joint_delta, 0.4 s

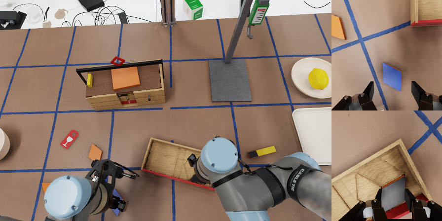R joints 113 -84 141 -147 -91 69, 279 -107 21, -1 0 -100, -72 -69 1, 45. L joints -101 -67 -154 -48 90 7, 204 196 62, 0 0 -100, -32 -95 0, 71. Camera 177 -12 798, 42 4 -91, -2 -100 -5

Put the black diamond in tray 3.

R503498500501497503515 L497443473584500497501
